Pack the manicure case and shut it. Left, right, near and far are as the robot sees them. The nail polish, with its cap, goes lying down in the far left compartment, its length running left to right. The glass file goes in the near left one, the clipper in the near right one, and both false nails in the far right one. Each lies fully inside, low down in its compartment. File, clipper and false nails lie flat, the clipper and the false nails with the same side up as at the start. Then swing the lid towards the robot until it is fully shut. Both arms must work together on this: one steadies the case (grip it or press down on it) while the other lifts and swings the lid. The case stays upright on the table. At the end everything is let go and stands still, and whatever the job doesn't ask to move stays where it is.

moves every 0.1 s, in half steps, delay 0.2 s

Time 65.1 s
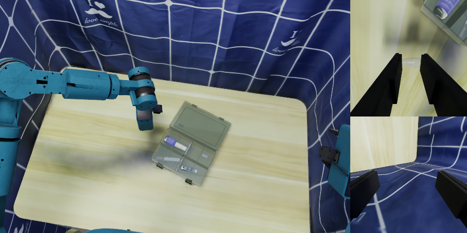C567 R599694316508583555514444582072e547591231 L478760361498600502502502400022e420647337

L536516472501562504500e521532503
L540514471503566504500e521534503
L542512471503570504500e523538502
L546512468503572504500e524540500
L552510468505572503500e526542500
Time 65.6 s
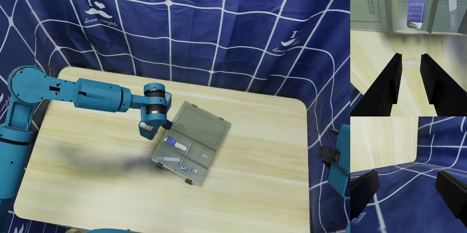C567 R599694316508583555514444582072e547591231 L486763355496600506449503414022e424654338

L554508467507572503500e526542498
L555506467507572503500e526542496
L556502469507570503500e524542496
L554498469507568503500e521542495
L554496469506564501500e519540495
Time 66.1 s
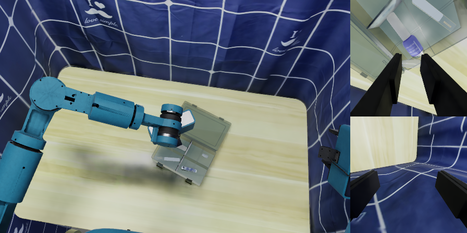C567 R599694316508583555514444582072e547591231 L501765346499599515404503473022e431666337

L552494471508558501500e519538493
L547492474508552501500e519534493
L545492475506548501500e517532493
L539492478506542501500e515528494
L533492481506534499500e511524494
